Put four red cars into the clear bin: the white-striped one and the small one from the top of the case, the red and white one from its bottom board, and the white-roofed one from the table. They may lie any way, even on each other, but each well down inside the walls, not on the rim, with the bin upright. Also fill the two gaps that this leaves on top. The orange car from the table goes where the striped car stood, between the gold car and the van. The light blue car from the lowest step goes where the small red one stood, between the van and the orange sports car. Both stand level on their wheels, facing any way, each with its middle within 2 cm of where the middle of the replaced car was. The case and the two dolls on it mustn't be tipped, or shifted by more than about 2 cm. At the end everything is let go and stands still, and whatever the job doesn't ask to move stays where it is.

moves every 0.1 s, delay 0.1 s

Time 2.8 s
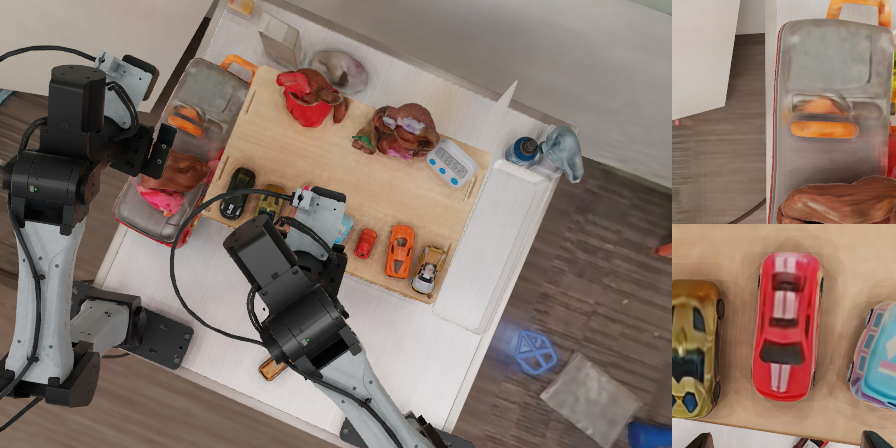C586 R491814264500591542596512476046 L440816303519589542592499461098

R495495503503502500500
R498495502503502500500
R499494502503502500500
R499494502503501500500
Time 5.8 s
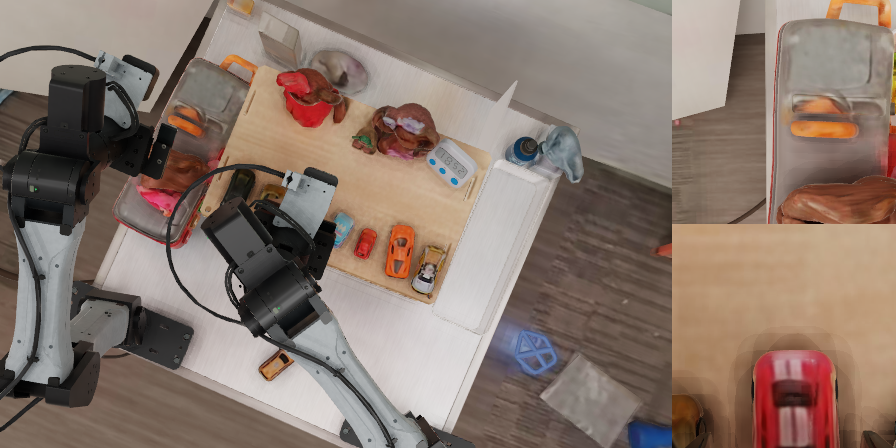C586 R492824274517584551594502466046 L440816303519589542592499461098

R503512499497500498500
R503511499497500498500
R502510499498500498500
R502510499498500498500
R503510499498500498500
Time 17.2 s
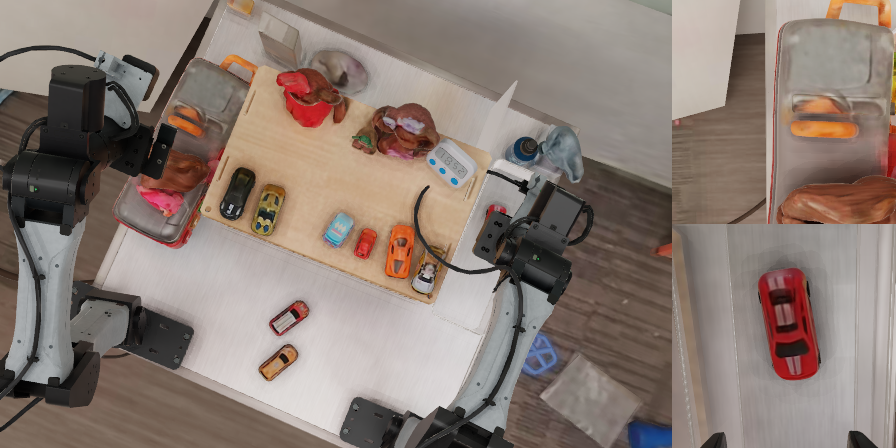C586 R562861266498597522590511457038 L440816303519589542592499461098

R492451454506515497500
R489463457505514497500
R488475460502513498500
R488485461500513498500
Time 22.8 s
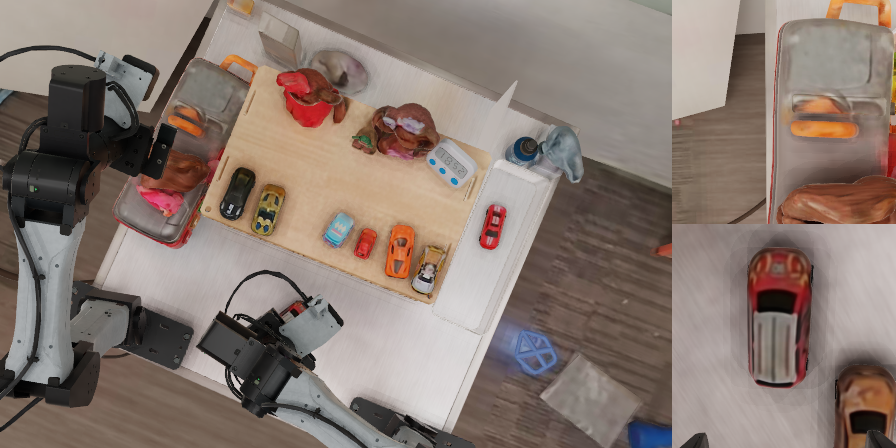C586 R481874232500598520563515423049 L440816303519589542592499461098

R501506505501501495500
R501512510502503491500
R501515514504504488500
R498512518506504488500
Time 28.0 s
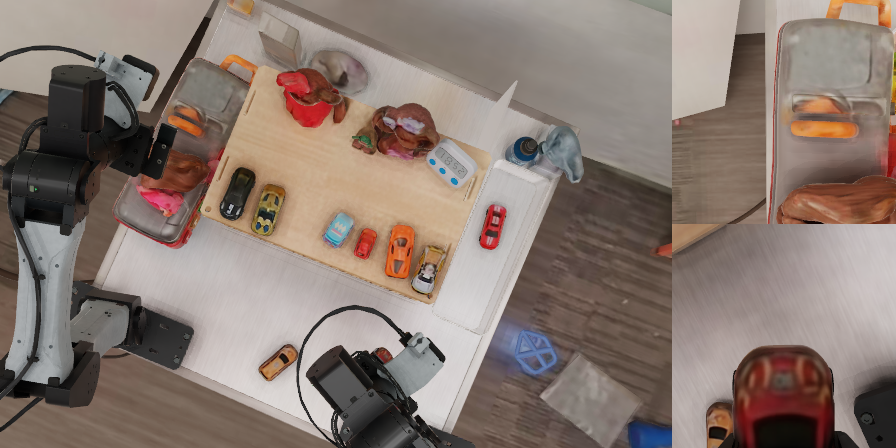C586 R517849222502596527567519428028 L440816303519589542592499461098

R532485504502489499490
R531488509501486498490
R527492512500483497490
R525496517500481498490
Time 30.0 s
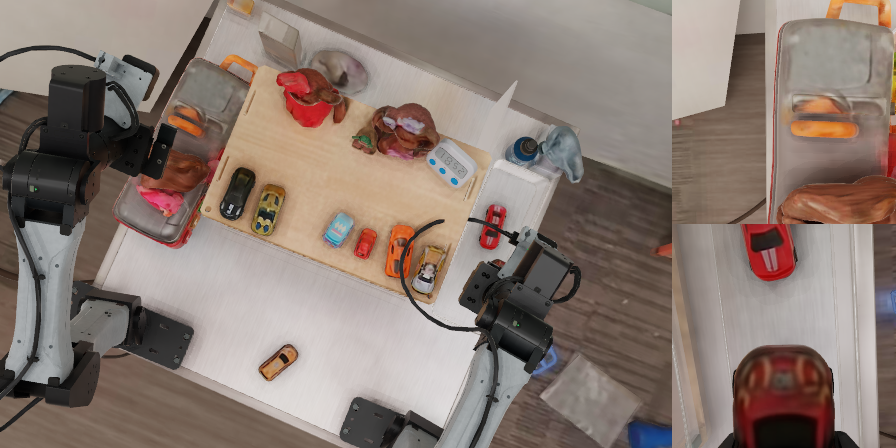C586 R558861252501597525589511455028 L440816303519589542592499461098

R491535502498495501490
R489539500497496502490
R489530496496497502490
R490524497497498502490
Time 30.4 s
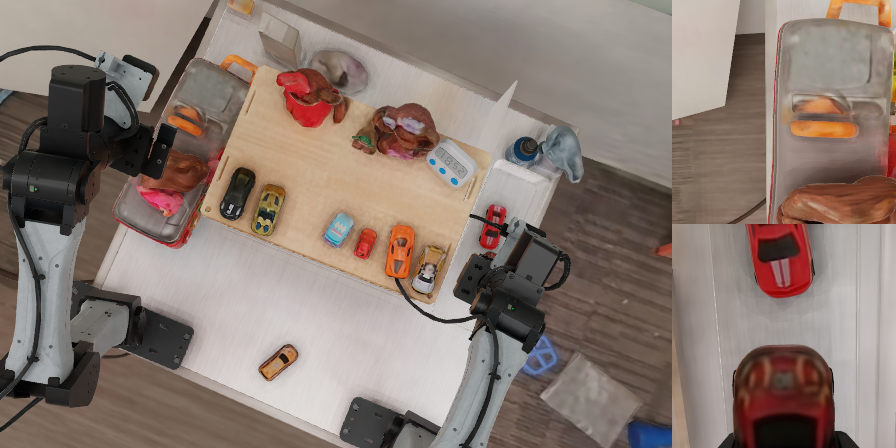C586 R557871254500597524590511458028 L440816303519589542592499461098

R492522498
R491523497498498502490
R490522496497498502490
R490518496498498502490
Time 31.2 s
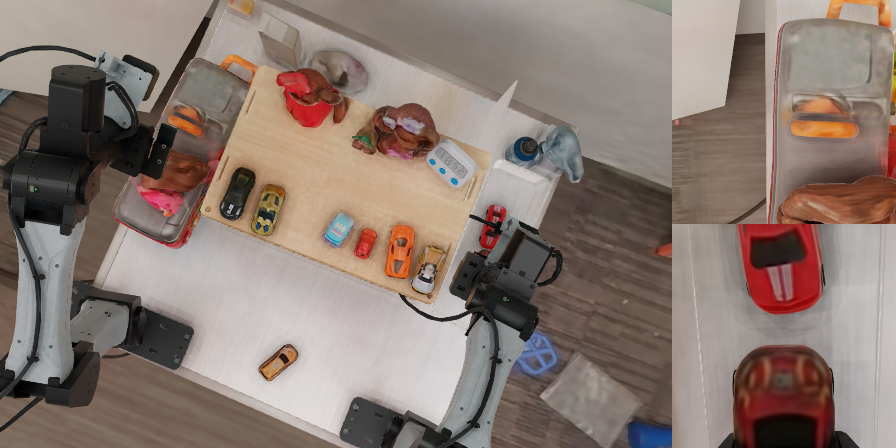C586 R557880255500597524591511459028 L440816303519589542592499461098

R491513495497499502490
R492510495498500502490
R492508495
R492507495
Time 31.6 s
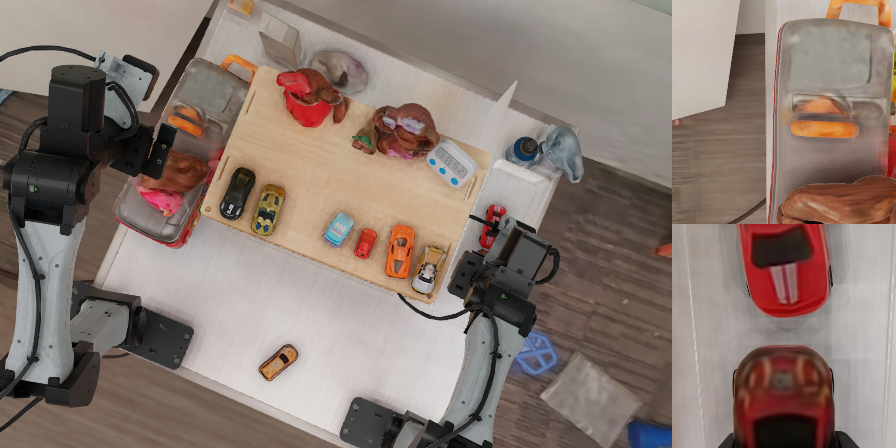C586 R556882255499597524591510460028 L440816303519589542592499461098

R492506495
R492506496
R494504497
R496502498
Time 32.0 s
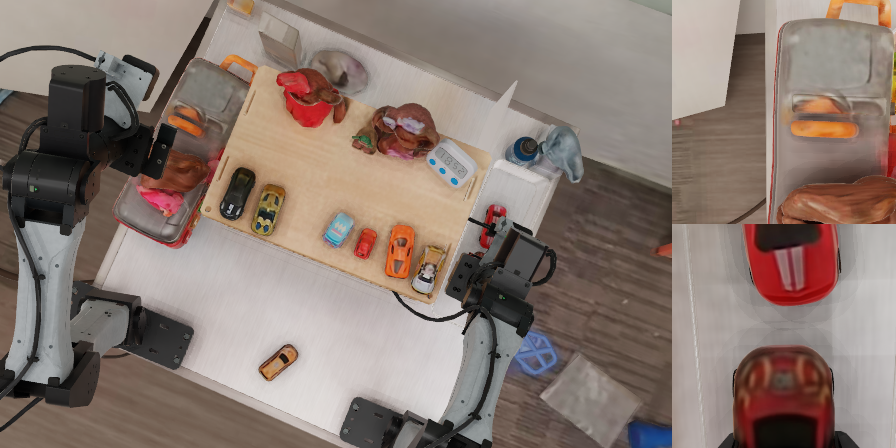C586 R555883254499597522591510460028 L440816303519589542592499461098

hold
hold
hold
hold
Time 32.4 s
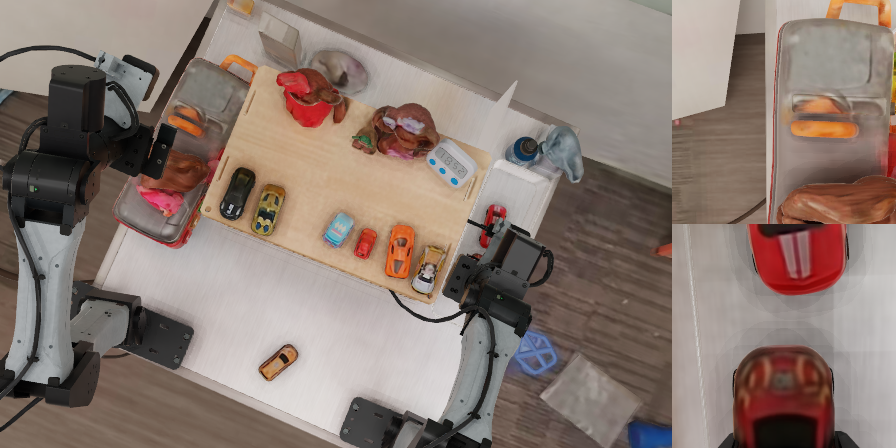C586 R554884254498598522591511459028 L440816303519589542592499461098

hold
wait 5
R500499501500499500514
R500499501500499500510
R500499501500499500508
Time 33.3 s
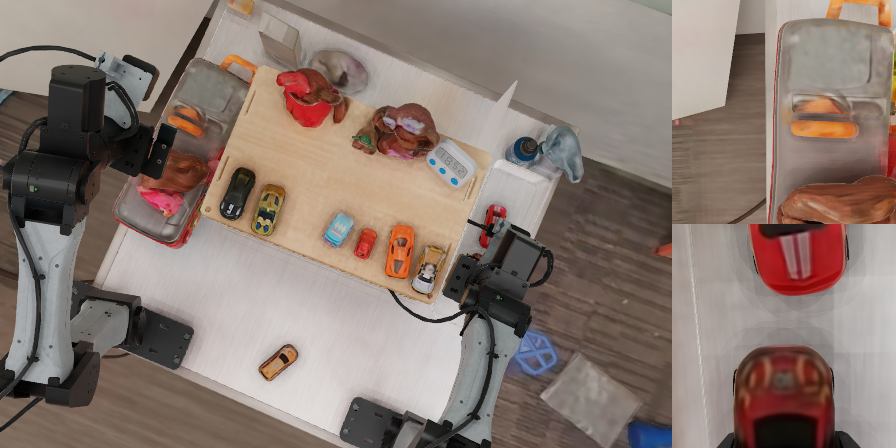C586 R554884254498598522591511459039 L440816303519589542592499461098

hold
hold
hold
hold
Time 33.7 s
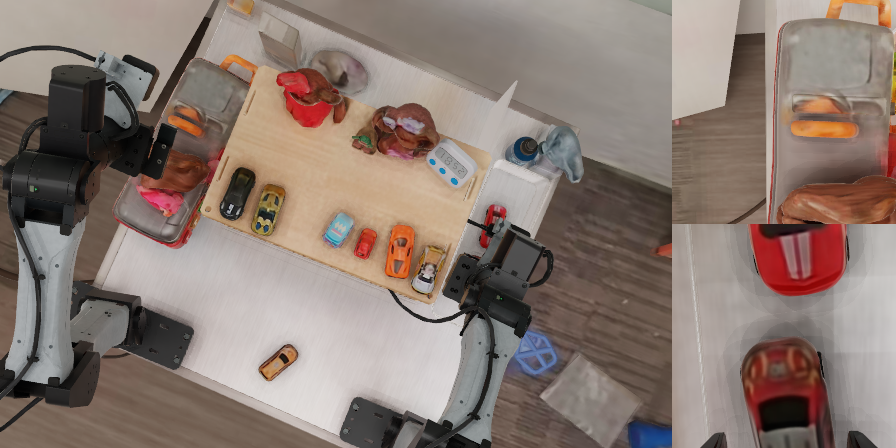C586 R554884254498598522591511459038 L440816303519589542592499461098

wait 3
R501487499 L511498490500502500500
R501476498 L522497479501503500500
R504464501 L529495470501504500500
R506469505504501498500 L519496474
R508469504506501498500 L516498475500499499500
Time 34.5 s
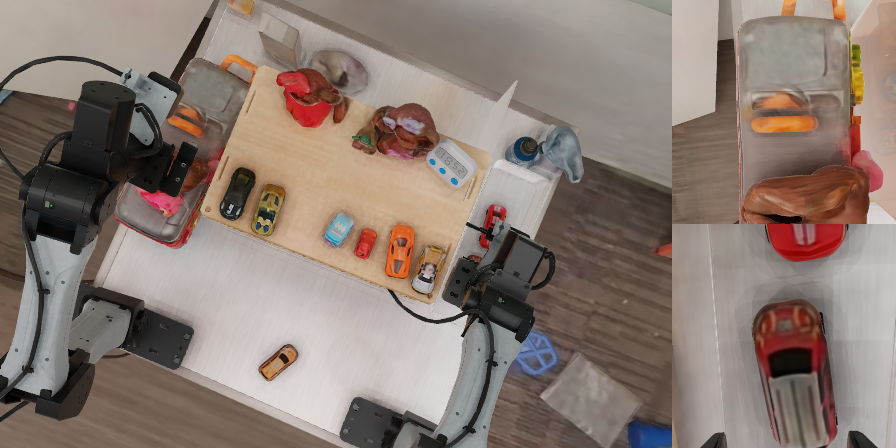C586 R553877252497598520591511460038 L448814297523588541589499454098

R509468501506502498500 L519501473499500500500
R511462501508502498500 L524501468500501500500
R511468503508502498500 L516500476
R511469505509502497500 L512501475500498500500
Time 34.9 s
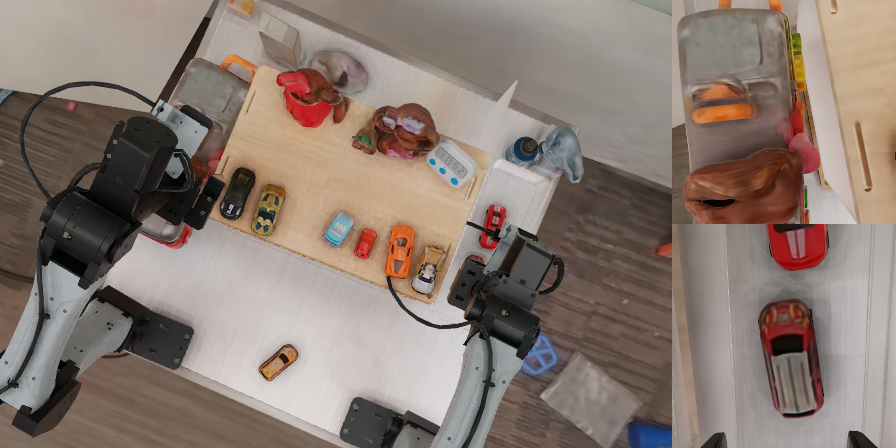C586 R555867252500597525591510460038 L457813288526588540585499447098

R511467505509502497500 L514503473500499500500
R513460506511502496500 L520503468500501500500
R512467506510502496500 L512502476
R507468507510501496500 L510505477501497499500
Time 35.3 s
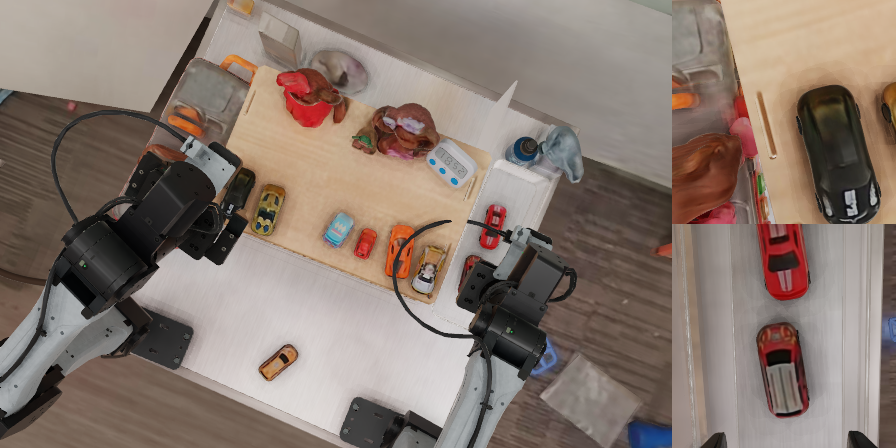C586 R558857253504594533591510460038 L464813278529587539581499442098

R502467508509501496500 L512508474502498499500
R501460510511501494500 L516509468502500499500
R502467508509502495500 L511505479502497499500
R501481504505503498500 L508510481502496499500
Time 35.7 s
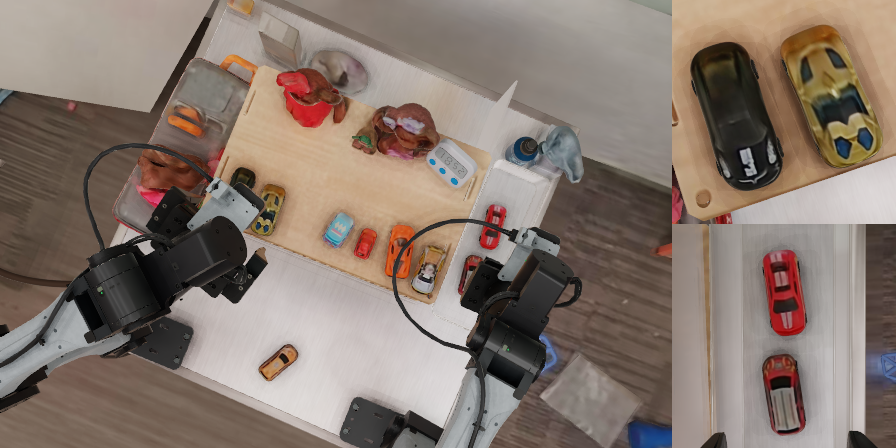C586 R559847256509590543592509462038 L470816267532587537577499436098

R502493501502503500500 L507516478502497499500
R502496500501503500500 L509521472502499499500
R503497500501503500500 L506514482503496498500
R503496500501503500500 L503516484503495498500
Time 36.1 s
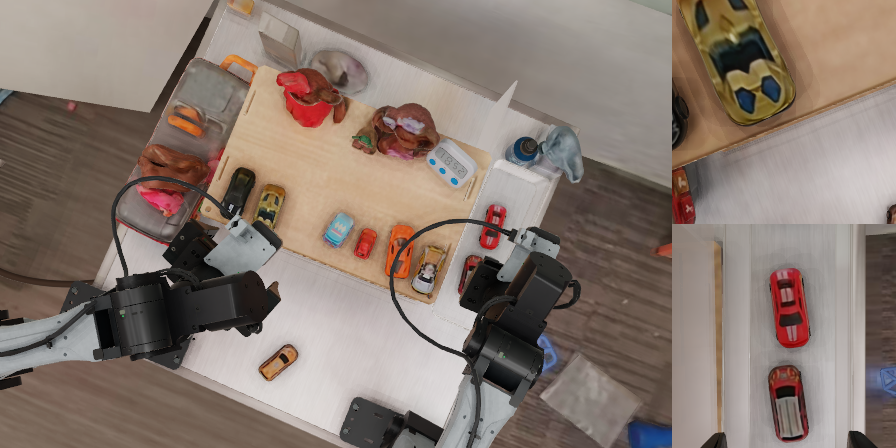C586 R558845256510589545592509462038 L474821257532588535574500432098

R503497500501503500500 L503521482503496497500
R503497500501503500500 L503526477503498498500
R502497500 L502519484503497498500
R502497501 L501520486503496497462
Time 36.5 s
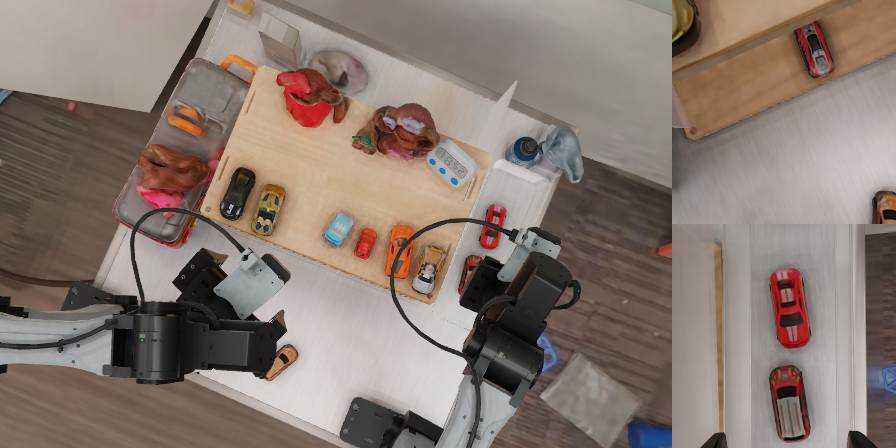C586 R559844256510589545592509461038 L476829249533587536571502430098

R502498500 L501524484503497497462
L500530479502498498481
L500522486502497497500
L500523487502497497500
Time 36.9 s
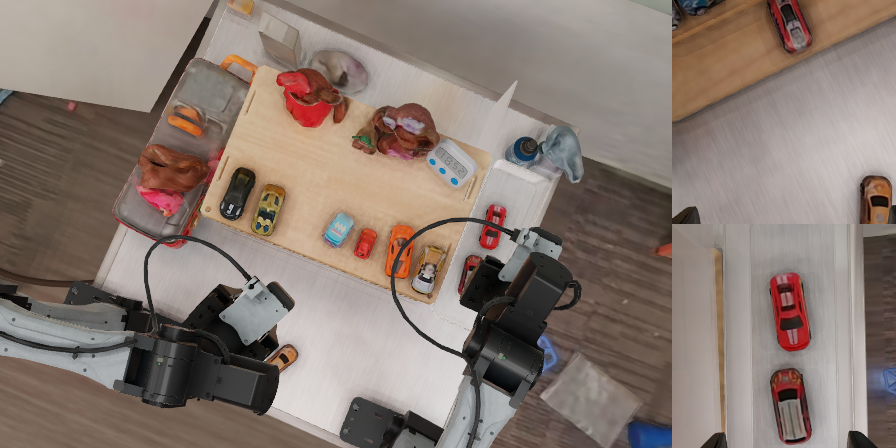C586 R559844257511588545591510460038 L476838241534587535569503428061

L500526484503498496500
L499531480503499497500
L499523487503497497500
L499524488503497497500
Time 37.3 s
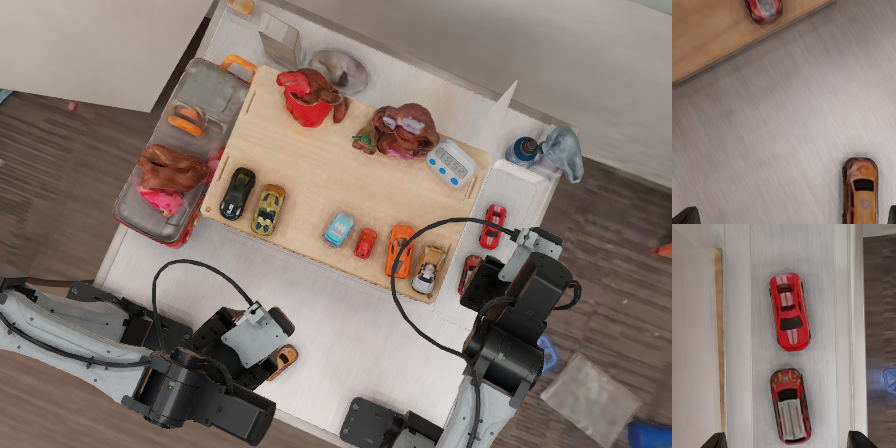C586 R559844257511588545591510460038 L476847234536586535567502425061

L499528485503498497500
L497534482503499498500
L497526488503498498500
L496526489503498497500
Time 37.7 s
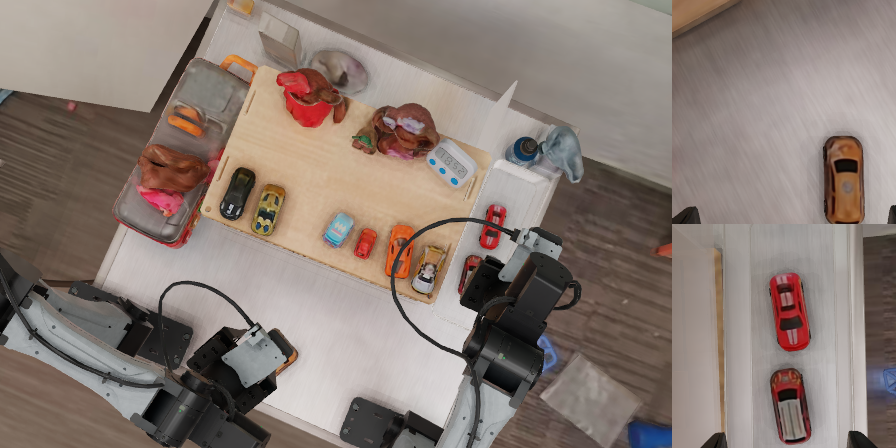C586 R559844257511588545591510460038 L475856227537586535565503424061

L497529486503499496500
L495533484503500497500
L495526489503499498500
L495521492503498497500
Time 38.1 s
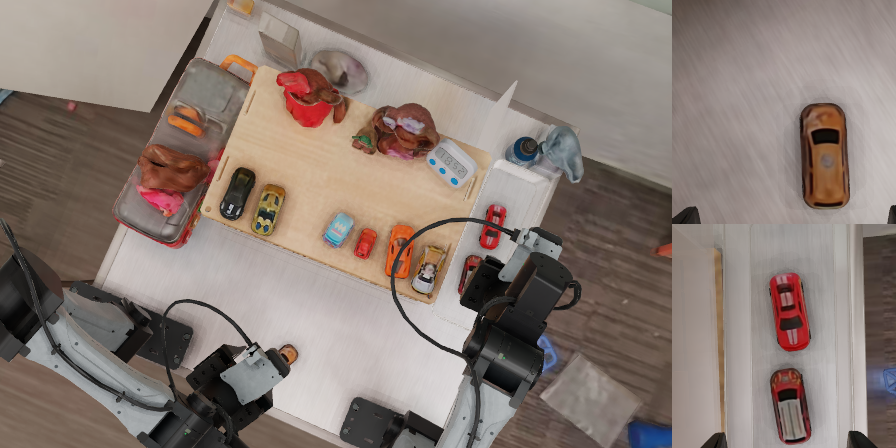C586 R559844257511588545591510460038 L474866221539585534562503422061

L496519493503499496500
L496519494503499497500
L497516497503499497500
L498512498502499497500
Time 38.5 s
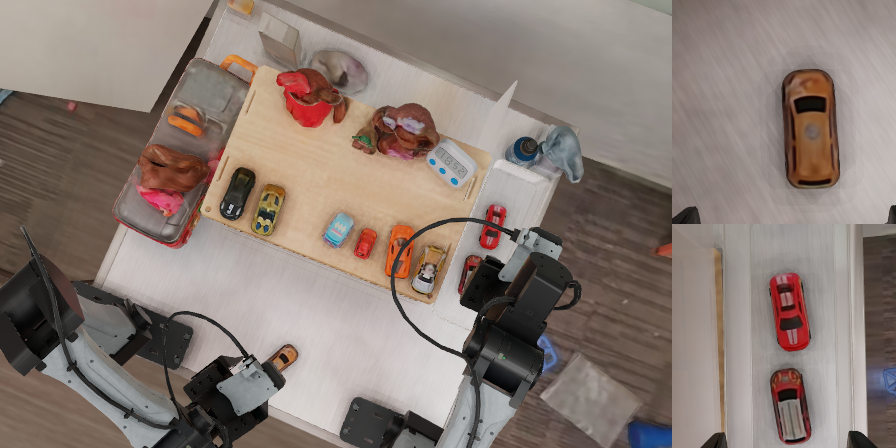C586 R559844257511588545591510460038 L472872217541585534561502421061

L498510499503499497500
L498509500503499497500
L498509500503499497500
L498508501503499497500
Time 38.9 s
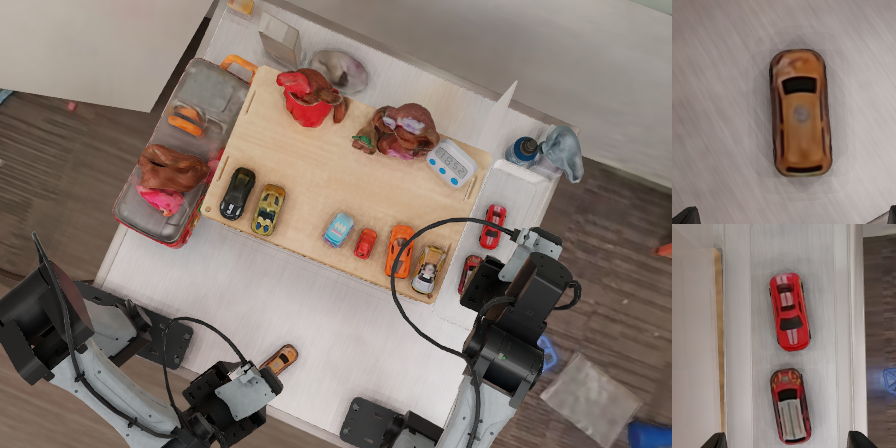C586 R559844257511588545591510460038 L472876215542584534561502421061

L499508500503499497500
L499506501503499498500
L500504503502499498500
L500502504502499498500
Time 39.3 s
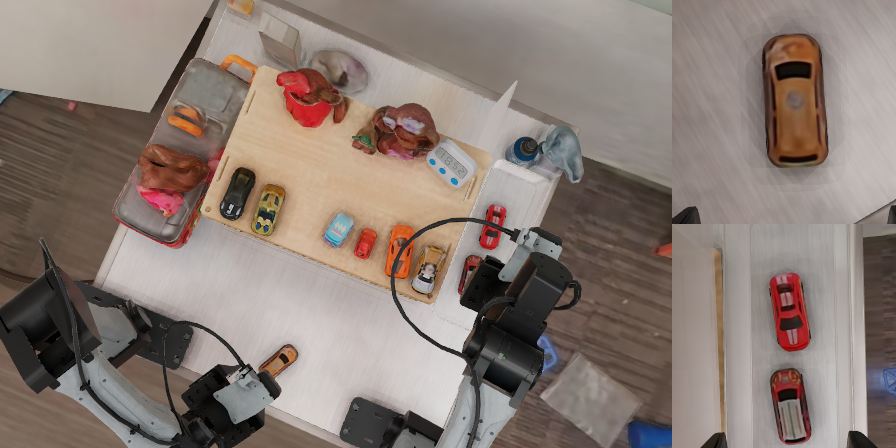C586 R559844257511588545591510460038 L471878213542584534561502421061

L500502504502499498500
L500501504502499498500
L500501504502499498500
L500501504
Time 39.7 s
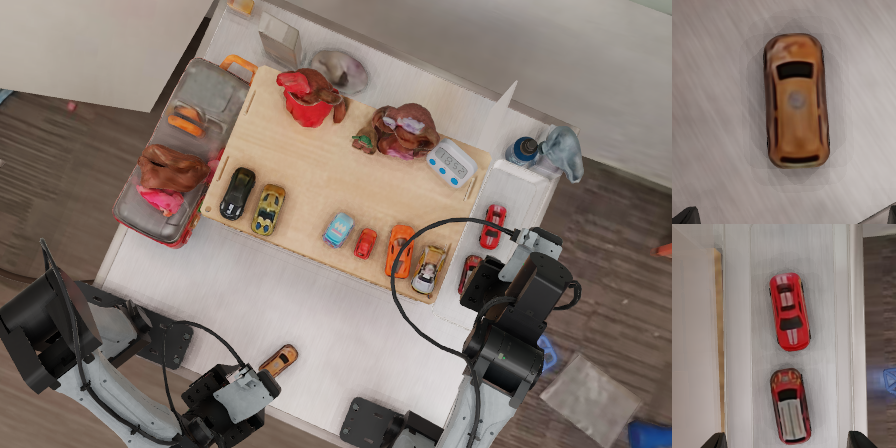C586 R559844257511588545591510460038 L471878214542584535561502421061

L501500502
hold
hold
hold
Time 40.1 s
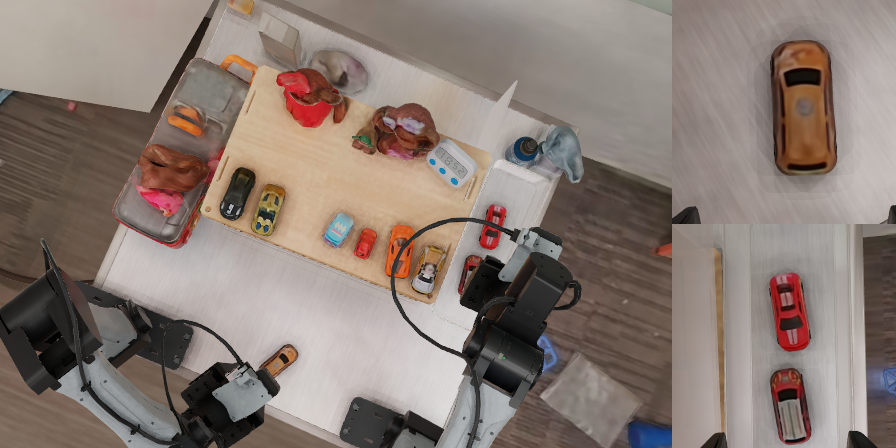C586 R559844257511588545591510460038 L471878215543583536562502421061

hold
L511507505500498500500
L519512509500497500500
L516512513502497502500
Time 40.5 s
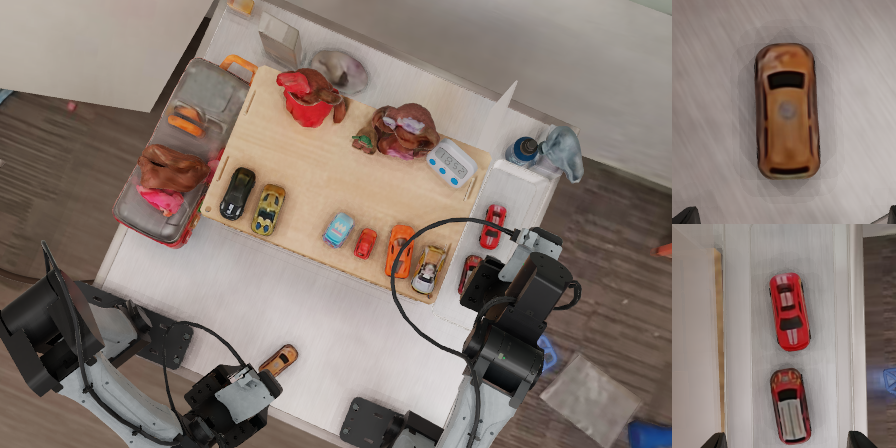C586 R559844257511588545591510460038 L474879214544583535563499422061

L510513515504500503500
L508514513503501503500
L505514512503502503500
L504512511503502503500
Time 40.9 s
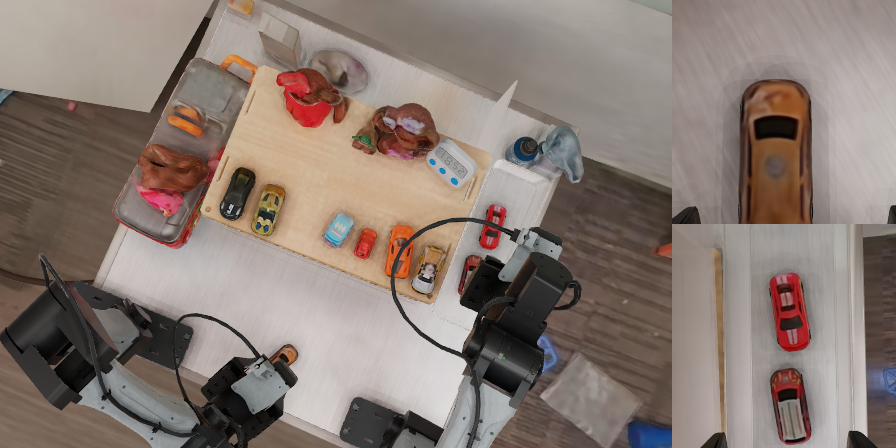C586 R559844257511588545591510460038 L478884216544582536565499424061

L504511510503502503500
L503510509502501503500
L502507508502501503500
L502506507502501503500
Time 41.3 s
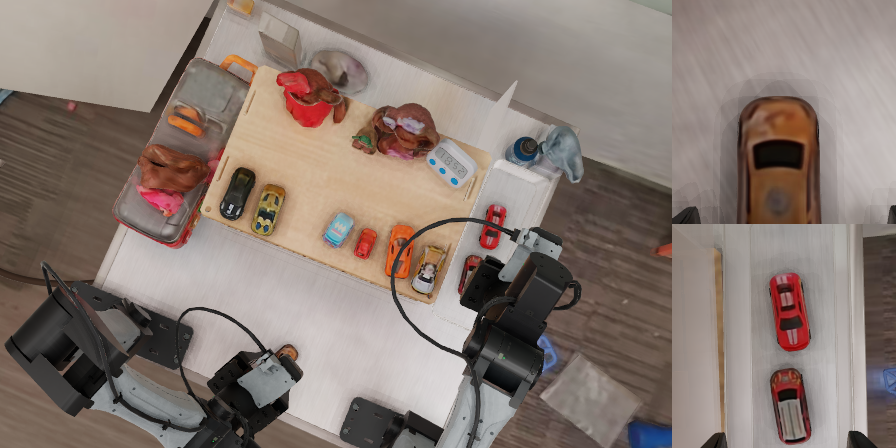C586 R559844257511588545591510460038 L479887218544582537564500423061

L502507507
L502508507
L501507507
L501505506
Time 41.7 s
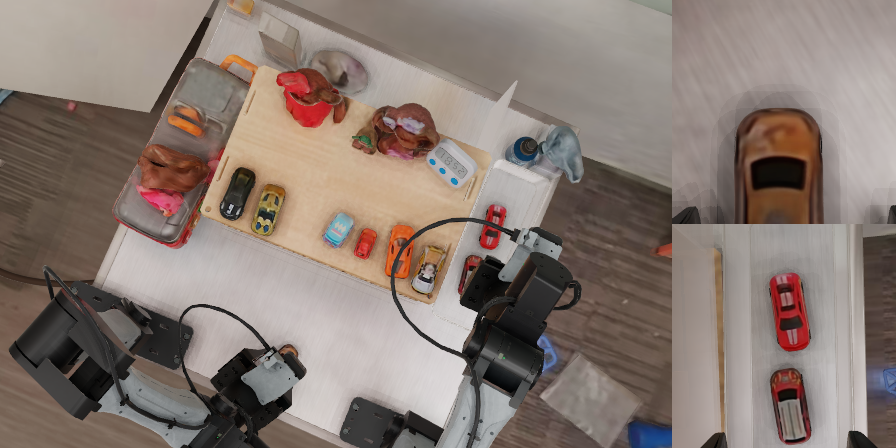C586 R559844257511588545591510460038 L481889219543582537564501423061

L500503505
L499503504
L499502504
L499502504
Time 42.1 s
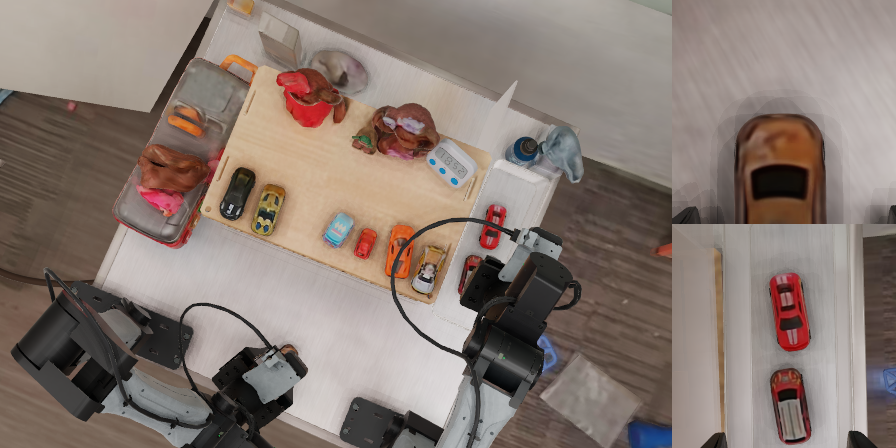C586 R559844257511588545591510460038 L481889219543582537564501423061

L499502504
L499502502
hold
hold
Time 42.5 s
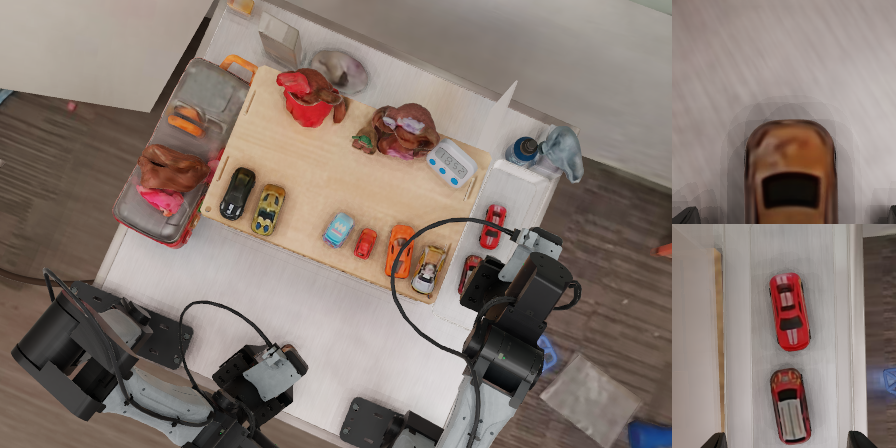C586 R559844257511588545591510460038 L481890220542582538564503423061

hold
hold
L500500500499500500460
L500500500499500499460
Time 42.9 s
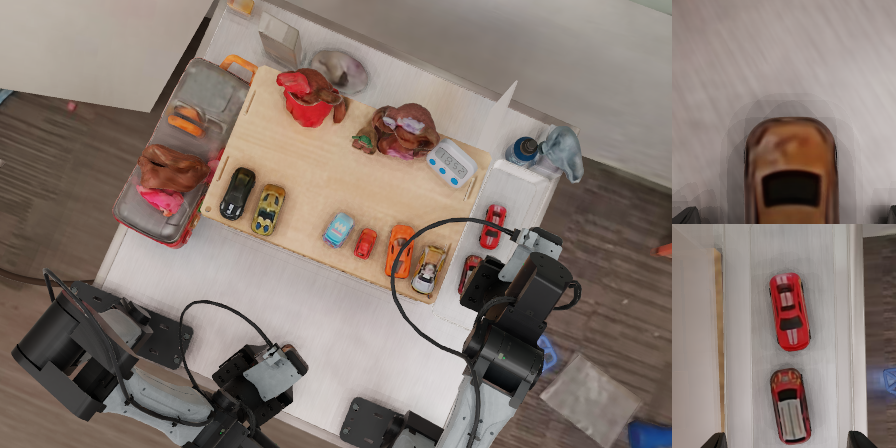C586 R559844257511588545591510460038 L480890220542583537564503423051

L500500500500500499460
L499500500500500500472
L499500501500500500472
L499499500500500500472
